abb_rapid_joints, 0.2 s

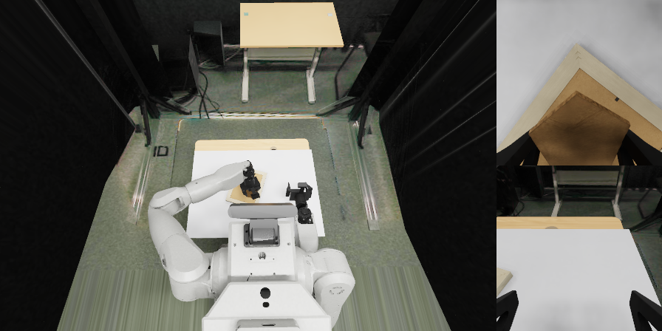R joints 31 -4 -2 126 -5 -27 -2, 444 -241 169, 92 -1 -38, -1 -100 0, 89. L joints 48 34 -78 -96 -17 -10 85, 420 13 94, -32 -10 -94, -34 94 1, 58. Camera 6 40 1399, 41 -1 -91, -1 -100 0
T_ROB_R: MoveAbsJ [31.0,-3.9,-1.5,125.6,-4.7,-26.9,-1.7], vmax, fine, tool0;
T_ROB_R: g_MoveTo 89.4;
T_ROB_L: MoveAbsJ [48.3,33.6,-78.4,-96.5,-17.5,-10.4,85.1], vmax, fine, tool0;
T_ROB_L: g_MoveTo 58.4;

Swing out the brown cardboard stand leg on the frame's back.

T_ROB_R: MoveAbsJ [32.5,-6.0,-0.8,125.8,-2.8,-24.1,-1.3], vmax, fine, tool0;
T_ROB_R: g_MoveTo 57.4;
T_ROB_L: MoveAbsJ [51.6,32.7,-77.1,-88.6,-2.0,-16.4,89.2], vmax, fine, tool0;
T_ROB_L: g_MoveTo 18.1;
